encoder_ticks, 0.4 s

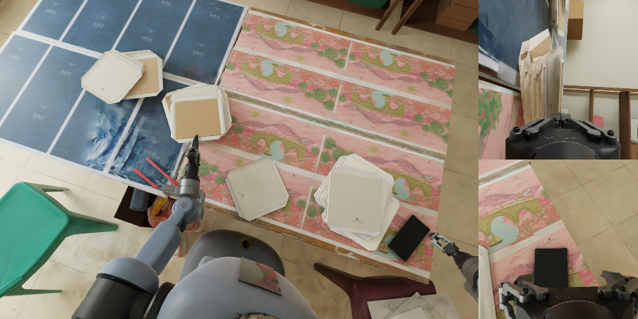R joints -131 19 83 104 108 -40 31, 343 -607 126, 38 -19 -91, -45 -89 0, 102. L joints 86 -73 -23 -102 -111 -25 11, 461 321 78, 95 25 -16, 15 4 99, 2. Camera 163 57 994, 27 8 -96, 31 -95 1
553,2267,2995,3229,3279,1590,2401,102,3029,1217,1790,887,788,1768,2173,2

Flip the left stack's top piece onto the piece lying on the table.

553,2267,2995,3229,3279,1590,2401,103,3050,1237,1785,797,798,1741,2107,0
